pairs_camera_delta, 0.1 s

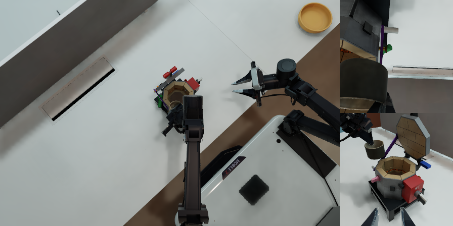R 248 -97 1009, -96 13 23, -9 -98 18, 27. L 6 -2 1008, -38 -19 90, -70 70 -15, 4. Camera 1200, -2 -22 -98

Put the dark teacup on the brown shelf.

R: position x=-1 y=+1 z=+5 rotation rx=-1.9 ry=+0.5 rz=-0.1 grip=+1 | L: position x=+9 y=-33 z=+14 rotation rx=+1.9 ry=-0.1 rz=+3.6 grip=-4
